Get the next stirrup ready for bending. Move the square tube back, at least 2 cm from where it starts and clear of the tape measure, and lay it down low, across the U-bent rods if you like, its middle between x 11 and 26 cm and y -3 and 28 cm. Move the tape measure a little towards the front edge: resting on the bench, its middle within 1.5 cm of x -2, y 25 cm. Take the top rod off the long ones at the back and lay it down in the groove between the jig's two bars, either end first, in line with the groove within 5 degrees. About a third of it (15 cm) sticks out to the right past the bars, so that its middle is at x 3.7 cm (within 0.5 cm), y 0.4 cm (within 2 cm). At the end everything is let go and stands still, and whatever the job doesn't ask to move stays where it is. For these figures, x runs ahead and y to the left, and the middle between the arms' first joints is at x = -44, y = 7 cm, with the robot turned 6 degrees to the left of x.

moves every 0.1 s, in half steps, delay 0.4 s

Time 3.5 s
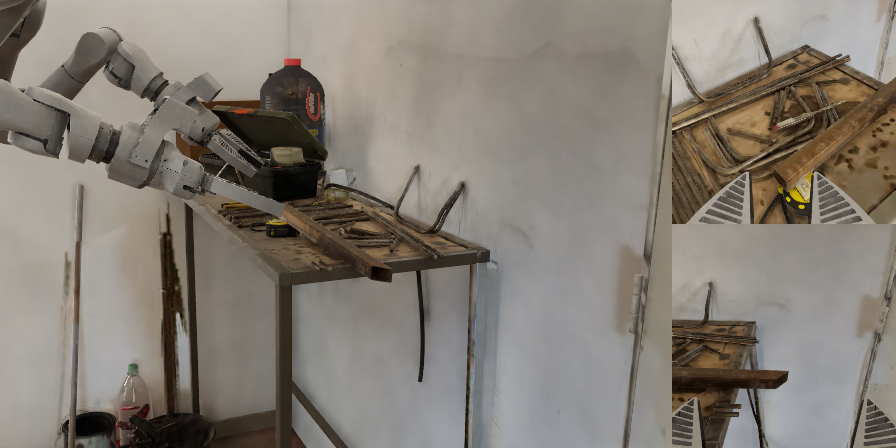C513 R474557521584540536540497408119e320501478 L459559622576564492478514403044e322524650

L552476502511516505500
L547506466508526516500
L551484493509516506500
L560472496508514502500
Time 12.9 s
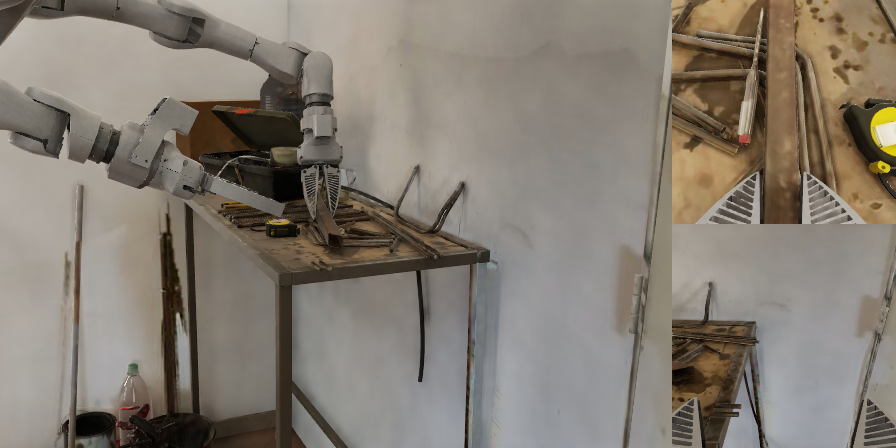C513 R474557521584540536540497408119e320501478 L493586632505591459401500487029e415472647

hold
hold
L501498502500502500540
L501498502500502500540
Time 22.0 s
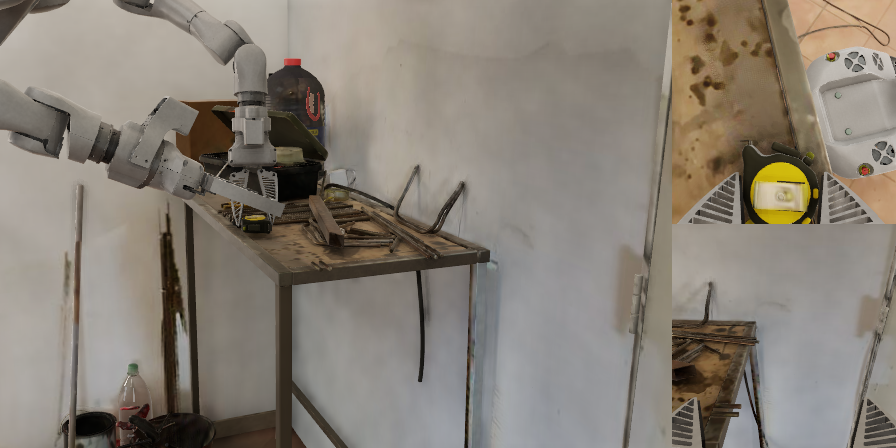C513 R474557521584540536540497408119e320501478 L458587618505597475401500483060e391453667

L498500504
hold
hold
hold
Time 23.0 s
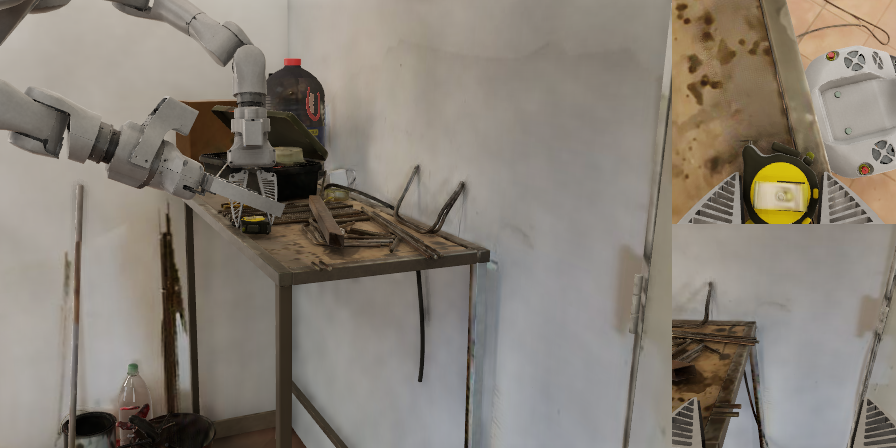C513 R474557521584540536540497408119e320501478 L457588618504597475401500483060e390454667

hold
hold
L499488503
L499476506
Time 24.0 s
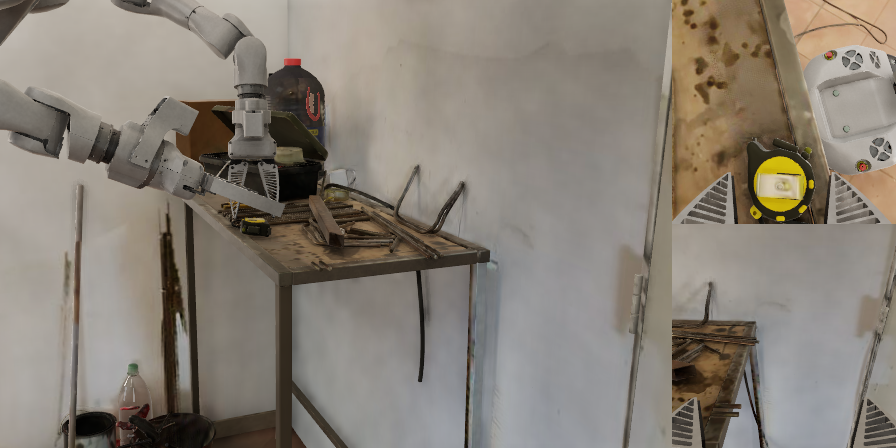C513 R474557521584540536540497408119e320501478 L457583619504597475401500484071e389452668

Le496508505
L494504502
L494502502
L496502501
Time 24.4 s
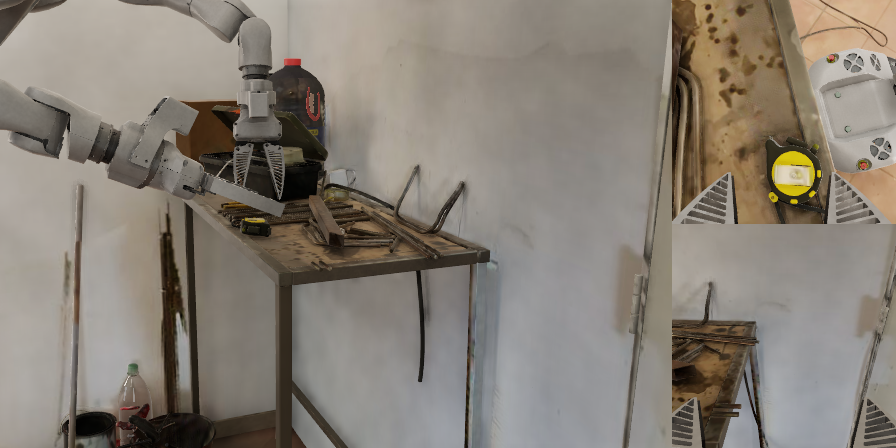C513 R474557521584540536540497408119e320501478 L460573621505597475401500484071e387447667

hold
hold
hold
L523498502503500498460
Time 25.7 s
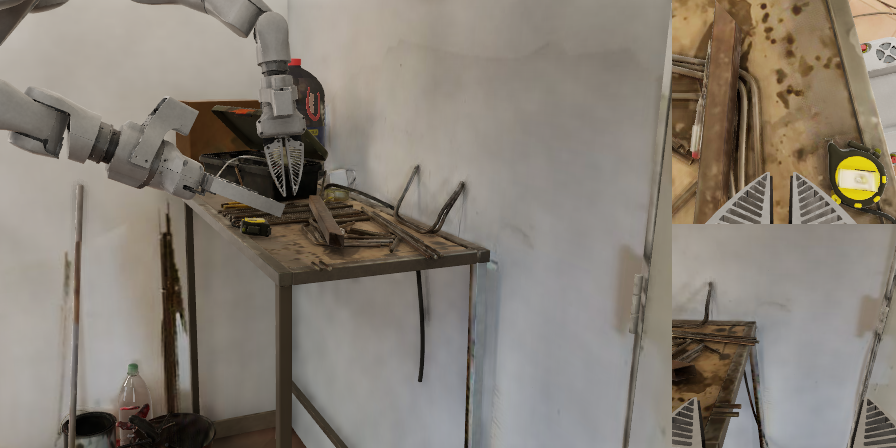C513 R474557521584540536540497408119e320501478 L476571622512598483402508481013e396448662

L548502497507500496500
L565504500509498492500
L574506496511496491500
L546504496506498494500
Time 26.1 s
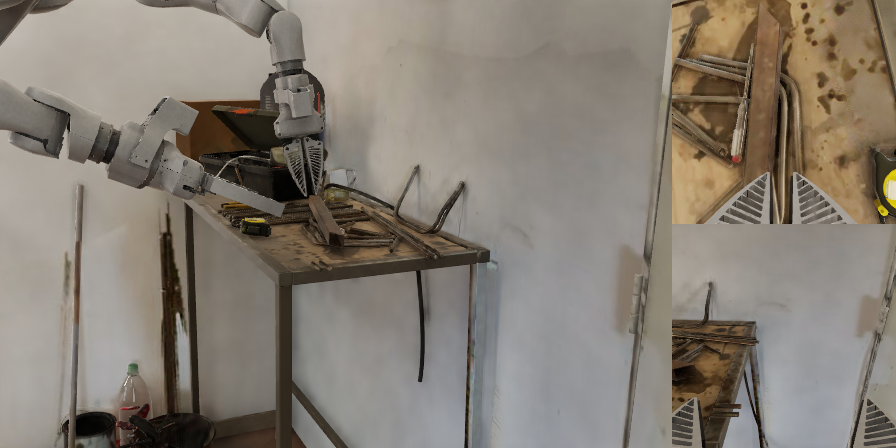C513 R474557521584540536540497408119e320501478 L487571622516598488403514479013e402449658

L547506495507498493500e525520476
L567510499511498491500
L569520495511496491500
L544512495506498494500
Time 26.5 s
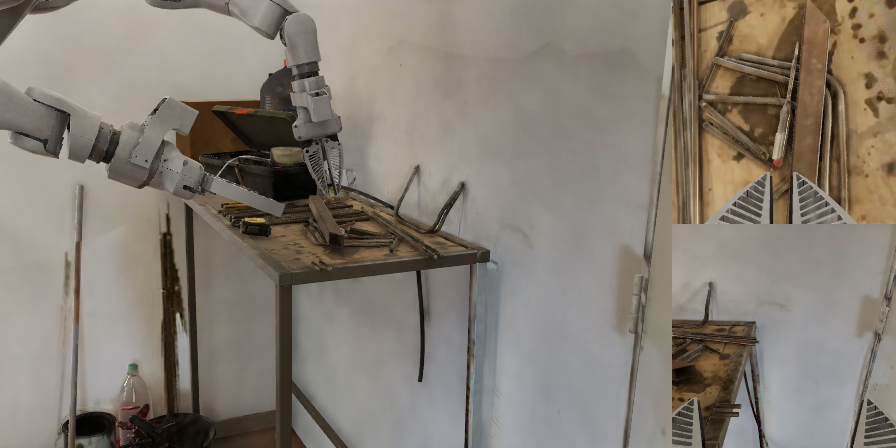C513 R474557521584540536540497408119e320501478 L499572622521598494404519478013e409451651

L544514495506498494500
L562520500509498492500
L565524493509498492500
L544518490506500494500
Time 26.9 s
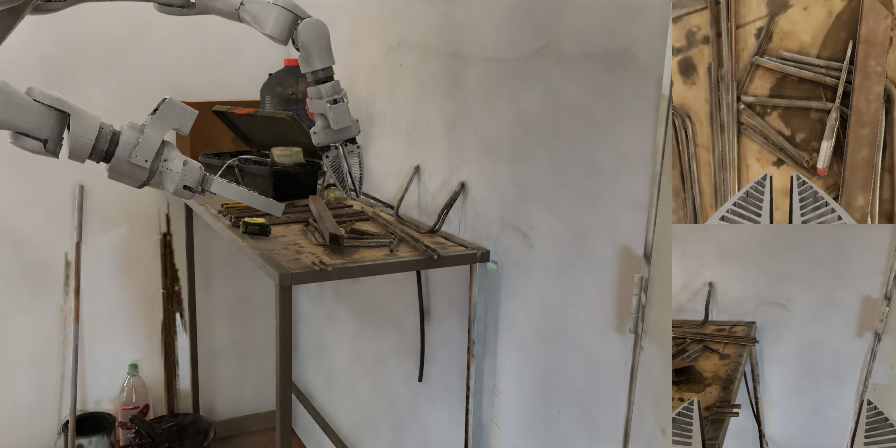C513 R474557521584540536540497408119e320501478 L511573623527596501406527478013e415455645

L528524491
L522530497
L519532497
L514528496
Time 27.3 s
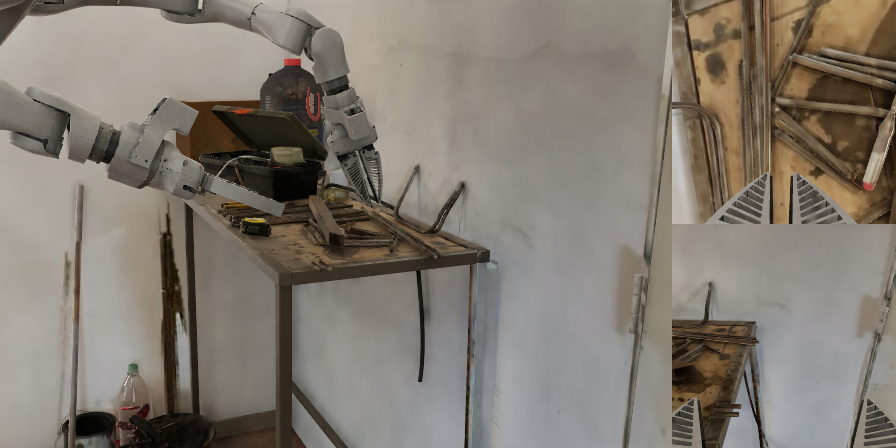C513 R474557521584540536540497408119e320501478 L522577624532595507408533477013e420459637

L511522495
L509518496
L507516496
L505514497
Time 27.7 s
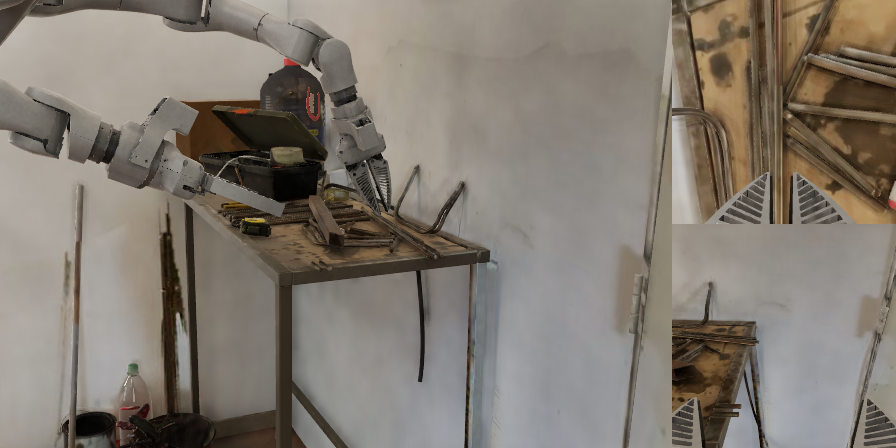C513 R474557521584540536540497408119e320501478 L526581624533594507409534478013e423463633

L505512497
L505510497502500499500
L507510496
L506508498
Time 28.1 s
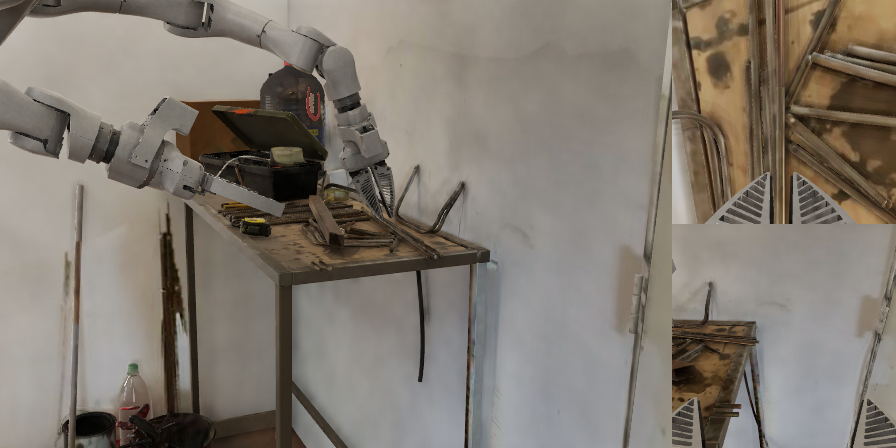C513 R474557521584540536540497408119e320501478 L528585624533594507409534478013e424466630

L503506498
L502504496
L503502498
hold
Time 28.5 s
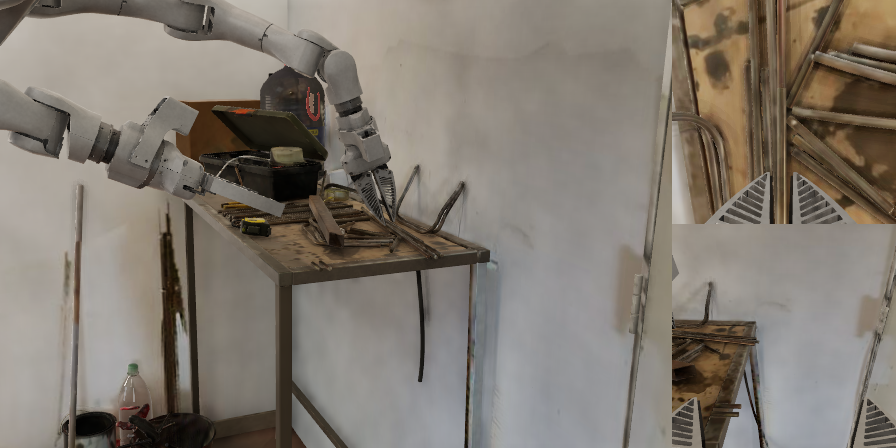C513 R474557521584540536540497408119e320501478 L529586624533594508409534478013e425468628

hold
hold
hold
hold
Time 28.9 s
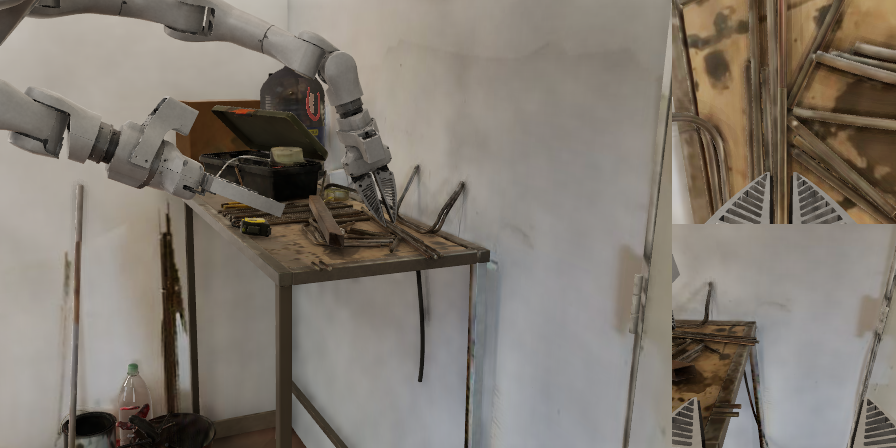C513 R474557521584540536540497408119e320501478 L529587624533594508409534478013e425468627

hold
L501504502
L502506503
L502508503
L502510503
L502510503
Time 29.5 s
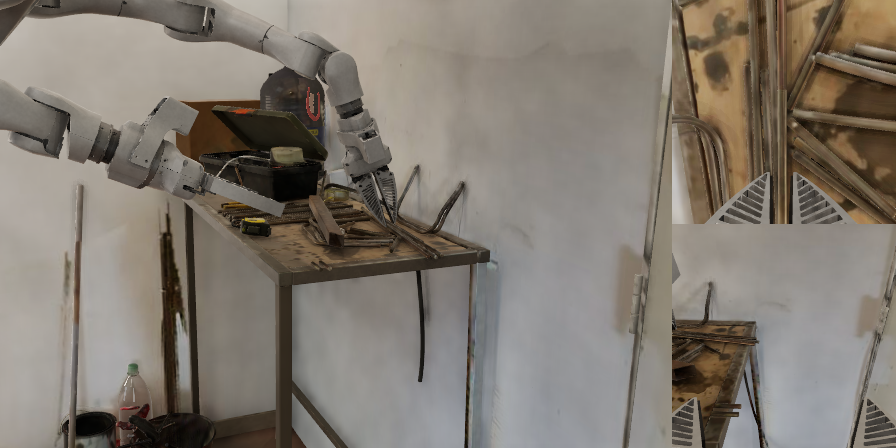C513 R474557521584540536540497408119e320501478 L529587624533594508409534478013e425468627

L501508502
L500506500
L503506501
L503506501
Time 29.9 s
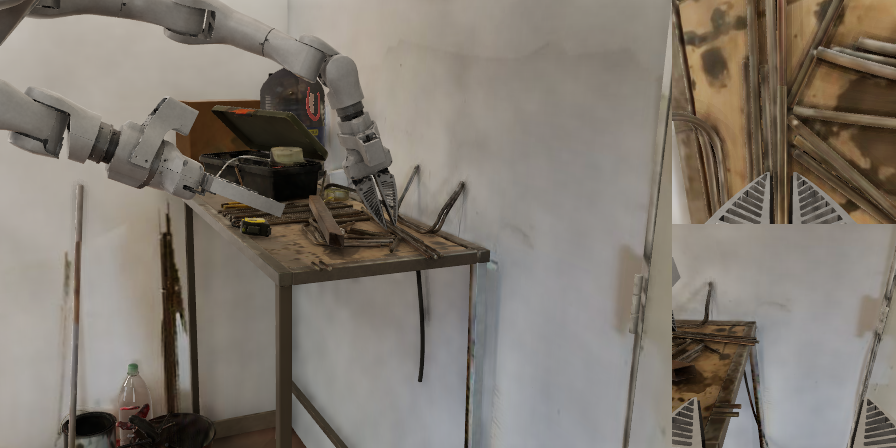C513 R474557521584540536540497408119e320501478 L529588624533594508409534478013e425469627

L502508499
L502508499
L503506501
hold
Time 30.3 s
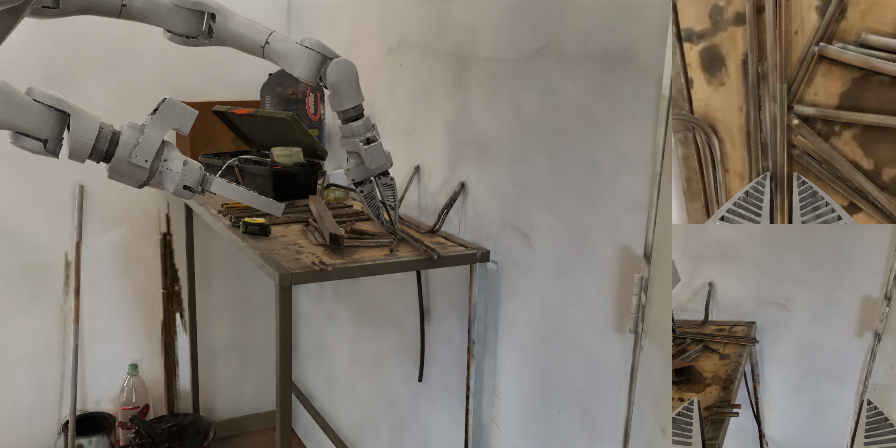C513 R474557521584540536540497408119e320501478 L530590625533594508409534478013e425471626

hold
hold
hold
L497502499501500502486
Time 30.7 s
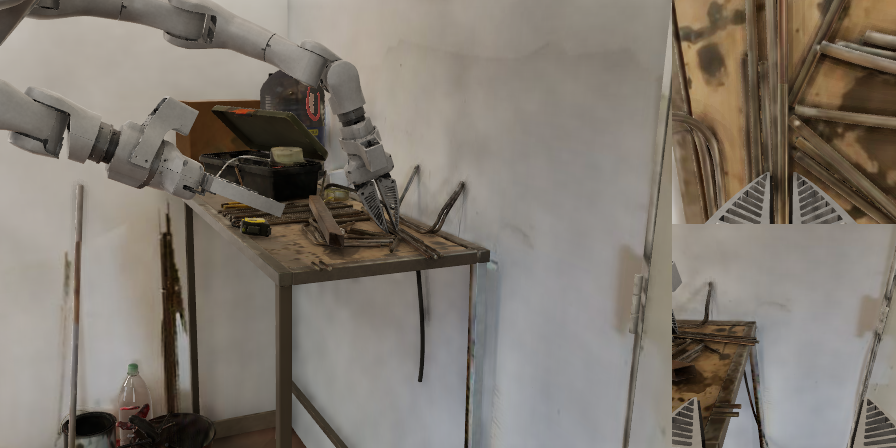C513 R474557521584540536540497408119e320501478 L531591625533594508409534478013e426472624

L499500498501500502486
L498502497498500501493
L499502498498500501493
L497502499498500501493
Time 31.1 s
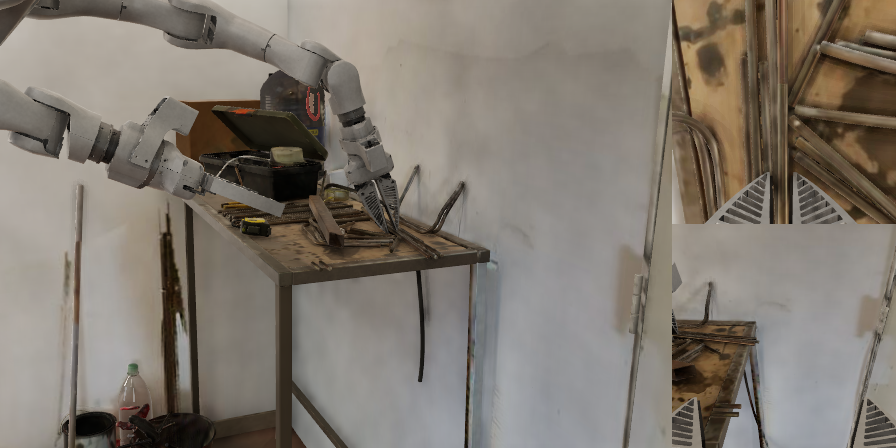C513 R474557521584540536540497408119e320501478 L530591625533594508409534478013e426472624

hold
hold
L499494498
L499486498
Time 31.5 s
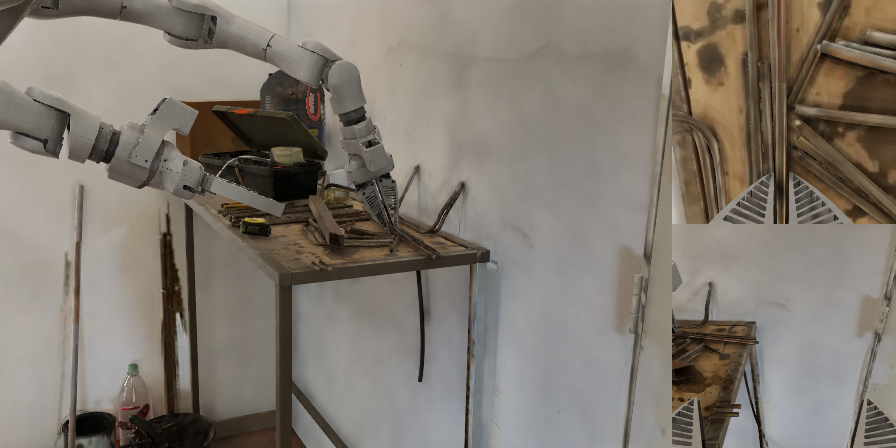C513 R474557521584540536540497408119e320501478 L531591625533594508409534478007e426472624

L496470498
L500456500
L493442497
L487432492
L488436493
L491446494
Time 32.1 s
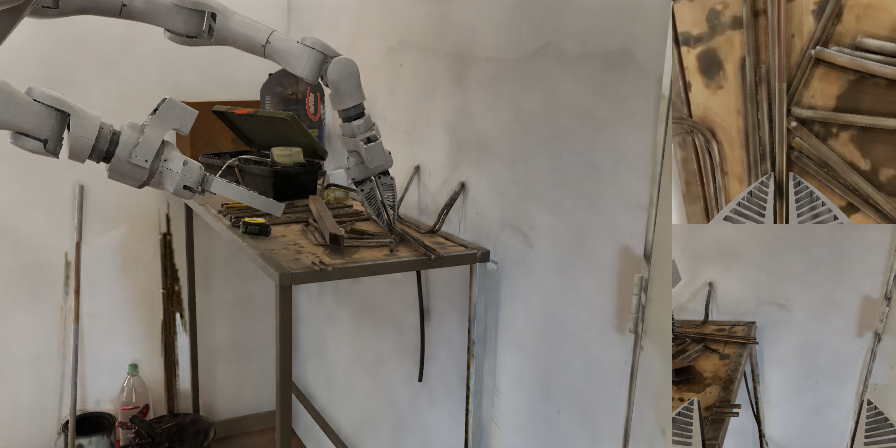C513 R474557521584540536540497408119e320501478 L530589624532594508408533479007e426470625

L496468498
L501484502
L501492502
L500494500
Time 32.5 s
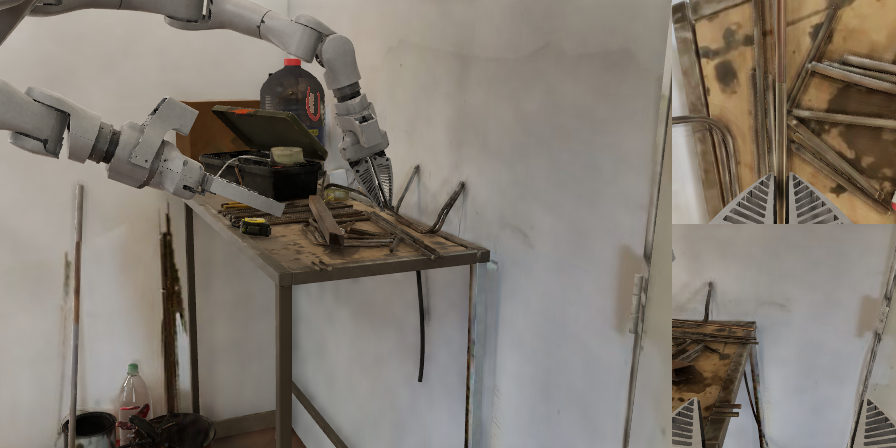C513 R474557521584540536540497408119e320501478 L527578622532594508408533479007e424462631

L502494499
L503494501
L503496501
hold
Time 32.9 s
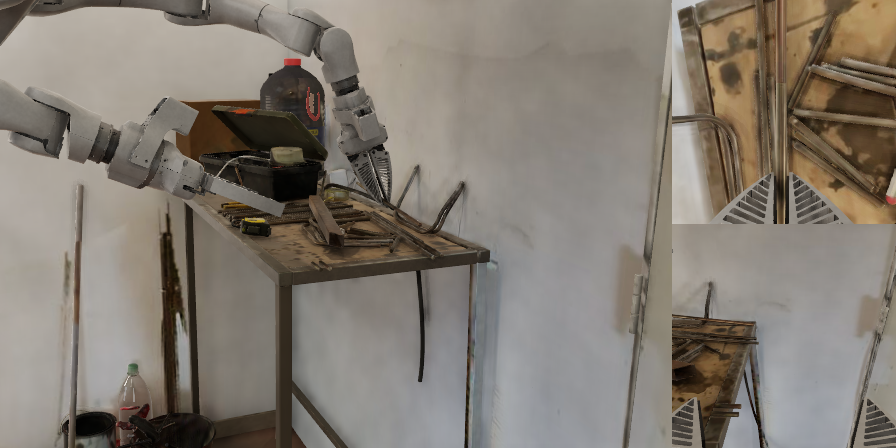C513 R474557521584540536540497408119e320501478 L526576622533594508408533479007e423460632

hold
hold
hold
L486498483499498503493
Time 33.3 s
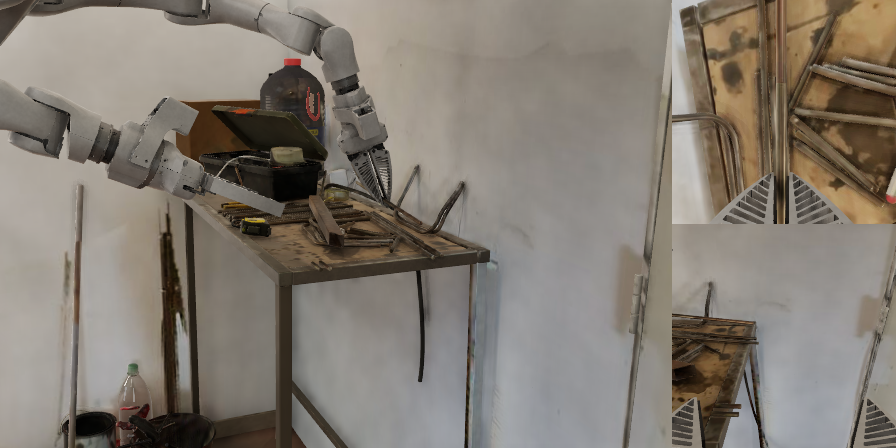C513 R474557521584540536540497408119e320501478 L526575622533594508408533478007e423460632

L472498465499496506493
L463498448497498507493
L459498441497498507493
L459498445498498508493
L459498445498498508493
L458498439498496508493
L457500442498496508493
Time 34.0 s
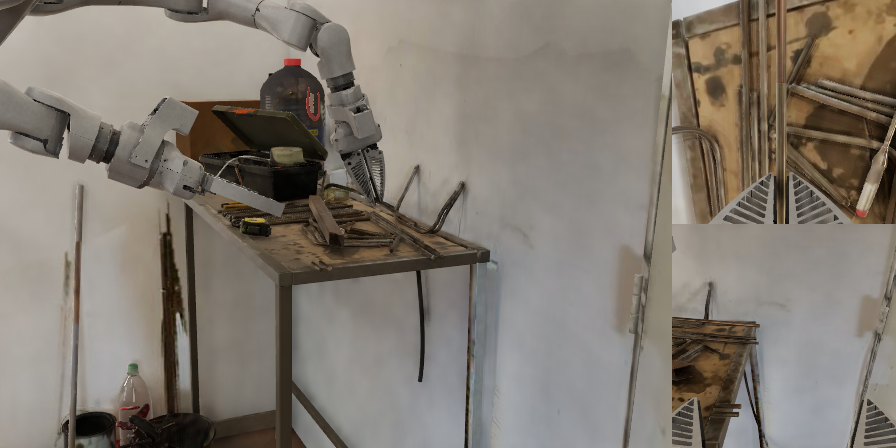C513 R474557521584540536540497408119e320501478 L521575615529596507408530475007e423458631

L457502442498498508493e505506489
L457502442497498509493e505506489
L456508445497498509493
L455510443497496509493
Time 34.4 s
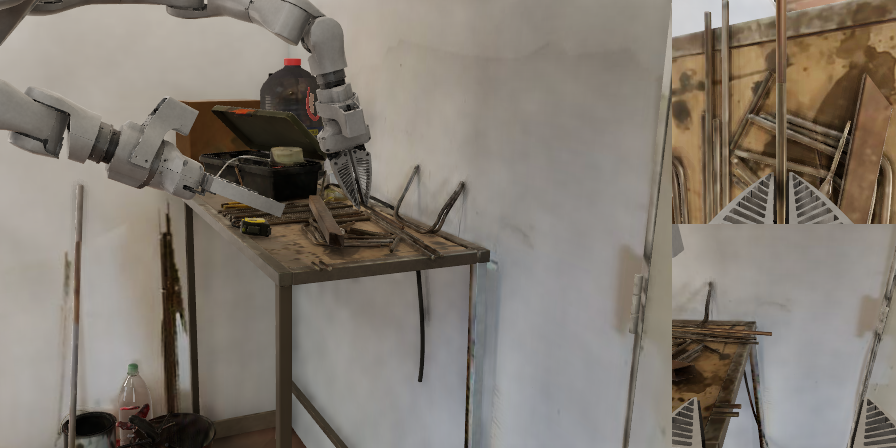C513 R474557521584540536540497408119e320501478 L513574605523597506407524472007e424457629

L451510441497496509493
L454510442497498509493
L455512443497498509493
L453514440497496509493
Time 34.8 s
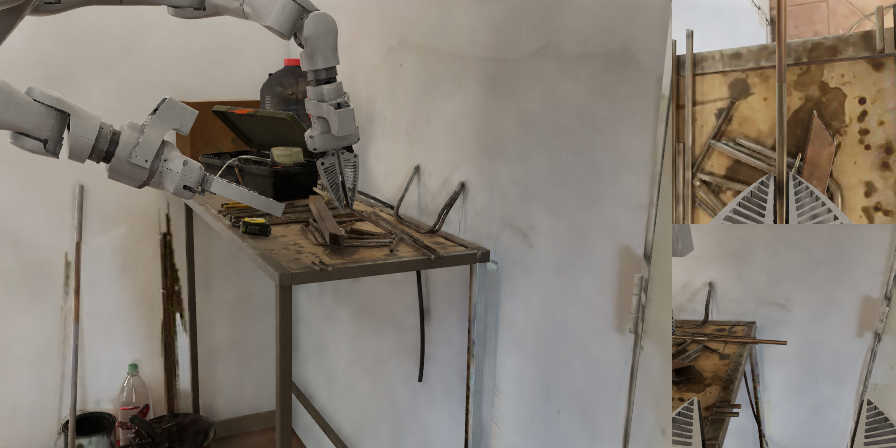C513 R474557521584540536540497408119e320501478 L504574592517598504407517468007e425457625

L455514443497496509493e507500467
L464526452498498508493e507506467
L484528468
L484532472499498503493
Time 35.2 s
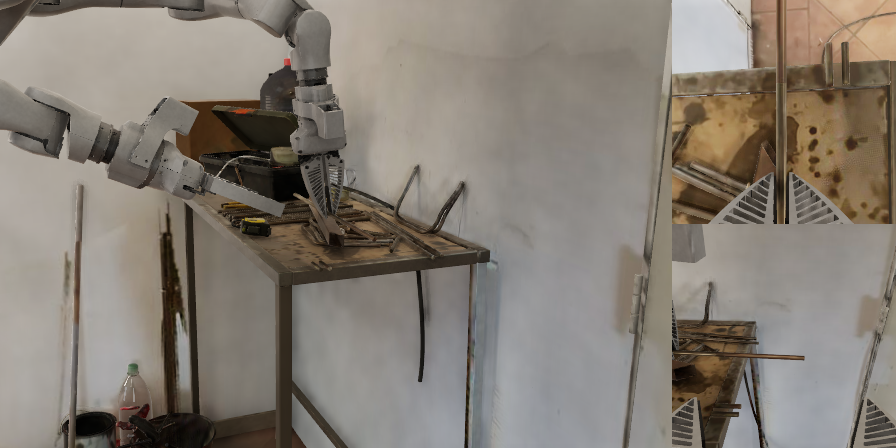C513 R474557521584540536540497408119e320501478 L495575581510599502407510465007e426459621

L487526480
L492524488
L496524493e502498484
L497524495e501494483
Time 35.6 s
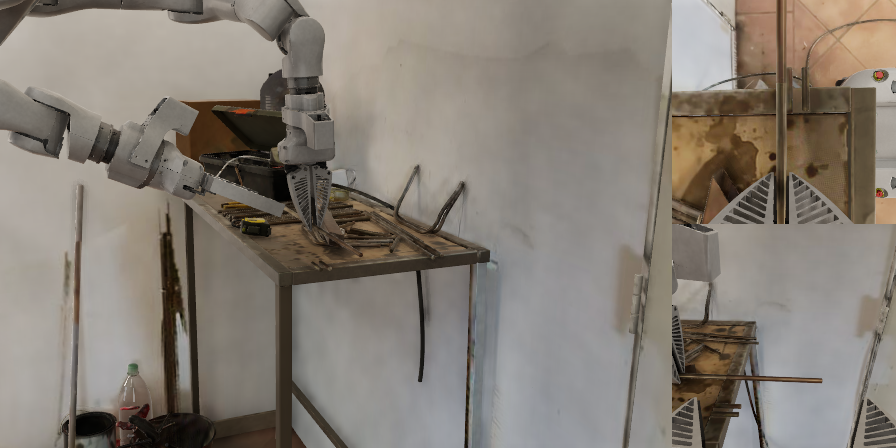C513 R474557521584540536540497408119e320501478 L489579572506600501407506463007e427460615

L509512496
L507510496
L501512494
L499516496
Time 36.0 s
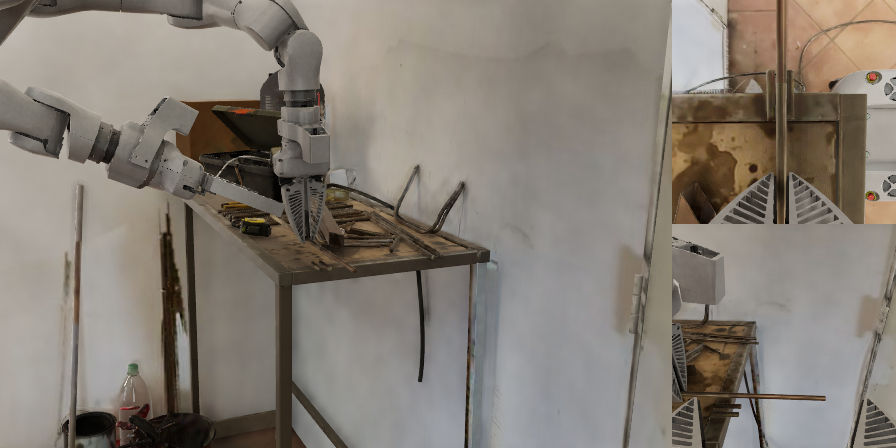C513 R474557521584540536540497408119e320501478 L487584570504600501407504462007e428463613

L498516497e501494487
L501516497e500492486
L511502498
L504500499
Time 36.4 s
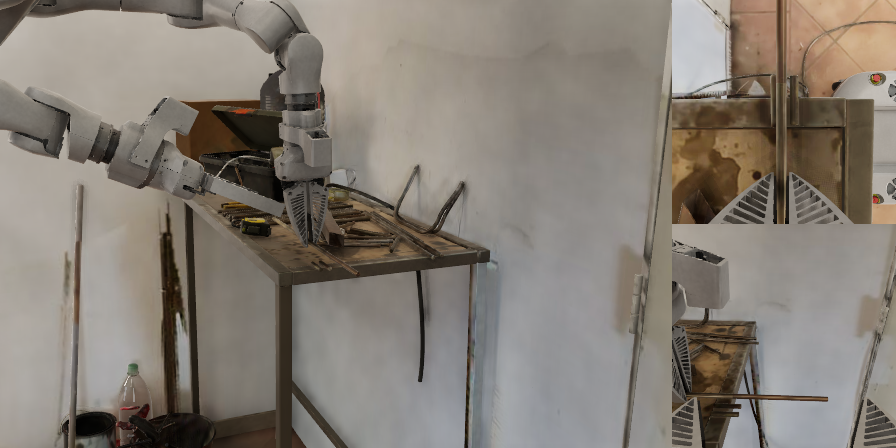C513 R474557521584540536540497408119e320501478 L488586569505600501407505462007e428462611

hold
hold
L502506499
L500510500
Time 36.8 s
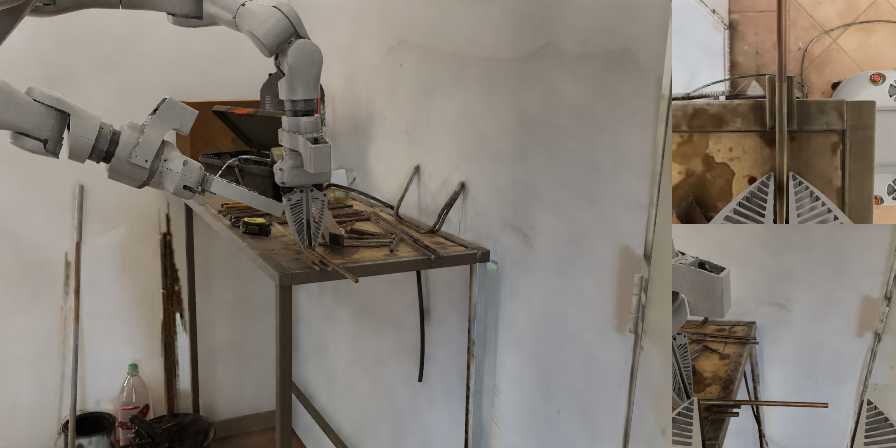C513 R474557521584540536540497408119e320501478 L487588569505600501407504462007e428462610

L500512500
L499514498
L500514500e500496488
L500514500e501492487
L509504499
L506504498
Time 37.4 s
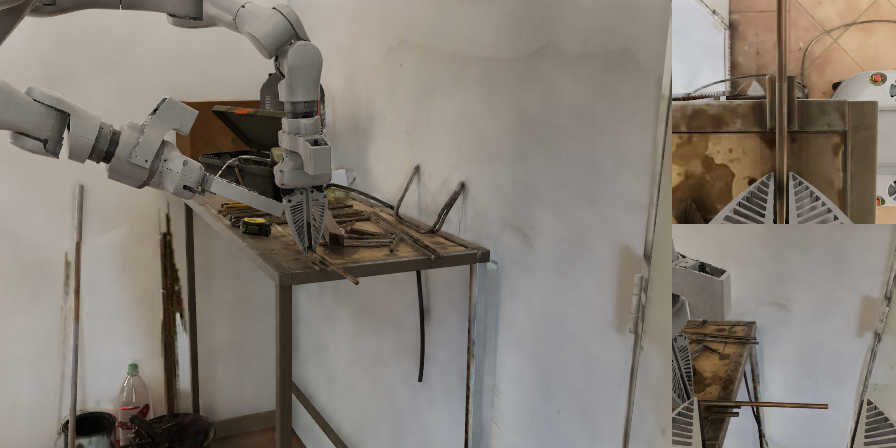C513 R474557521584540536540497408119e320501478 L487589569505600501407505463007e428462609

L503506501
L500506500
L500506500
L500504500
